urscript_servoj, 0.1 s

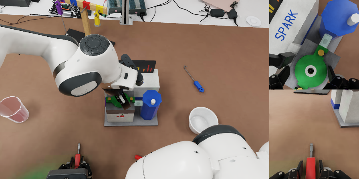R joints 71 60 30 -80 -85 103 135, 143 182 19, 79 5 -62, 5 -100 -1, 38. L joints -30 17 -26 -121 12 147 -3, 359 18 164, 12 -19 -98, -86 -52 0, 80. Camera 12 5 848, 49 -5 -87, 1 -100 7
servoj([1.2394, 1.0497, 0.5290, -1.4045, -1.4778, 1.7989, 2.3479]) # right
rq_move(146) # right
servoj([-0.5170, 0.2938, -0.4490, -2.1085, 0.2017, 2.5636, -0.0486]) # left
rq_move(23) # left

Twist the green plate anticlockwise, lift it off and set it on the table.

servoj([1.2345, 1.0528, 0.5343, -1.3976, -1.4663, 1.7976, 2.3257]) # right
rq_move(147) # right
servoj([-0.5189, 0.2922, -0.4456, -2.1306, 0.2072, 2.5921, -0.0582]) # left
rq_move(22) # left
